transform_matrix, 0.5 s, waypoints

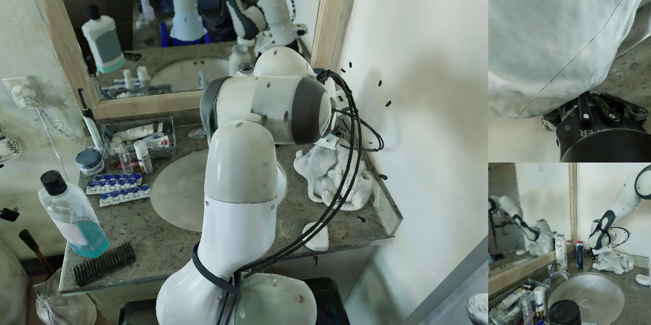R 608 -394 18, 21 -33 -92, 65 75 -12, 7. Camera -218 20 867, 67 -10 -74, -15 -99 0
matrix: -0.726 0.654 0.211 0.608 0.577 0.747 -0.330 -0.394 -0.374 -0.118 -0.920 0.018; gripper: 0.007

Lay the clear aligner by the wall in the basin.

matrix: -0.727 0.654 0.211 0.613 0.577 0.747 -0.330 -0.377 -0.373 -0.118 -0.920 0.101; gripper: 0.000
